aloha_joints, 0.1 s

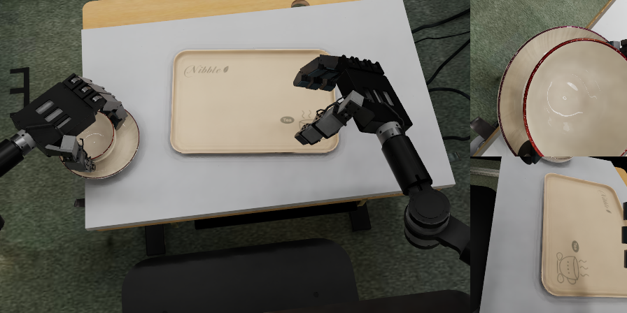R joints 96 -65 -122 -76 110 -35 -51, 425 -168 178, -22 57 -79, -76 40 51, 114, tips -111 -40 144, -161 -173 131, -136 -195 131, -109 -214 122. L joints -91 -75 -132 41 -95 -72 -51, 474 273 52, -19 3 -98, 97 -16 -19, 71, tips -103 49 142, -137 146 130, -111 165 131, -76 171 128. Camera -4 31 1157, 36 -4 -93, -12 -99 0
[-1.597, -1.310, -2.309, 0.723, -1.666, -1.249, -0.887, 0.62, -0.103, 0.049, 0.142, -0.137, 0.146, 0.130, -0.111, 0.165, 0.131, -0.076, 0.171, 0.128, 1.672, -1.131, -2.131, -1.323, 1.914, -0.603, -0.884, 1.00, -0.111, -0.040, 0.144, -0.161, -0.173, 0.131, -0.136, -0.195, 0.131, -0.109, -0.214, 0.122]

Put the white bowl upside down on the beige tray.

[-1.583, -1.318, -2.309, 0.770, -1.658, -1.240, -0.923, 0.61, -0.104, 0.049, 0.142, -0.137, 0.146, 0.129, -0.111, 0.165, 0.130, -0.076, 0.171, 0.128, 1.670, -1.130, -2.133, -1.331, 1.911, -0.604, -0.869, 1.00, -0.112, -0.040, 0.144, -0.161, -0.173, 0.131, -0.136, -0.195, 0.131, -0.109, -0.214, 0.123]
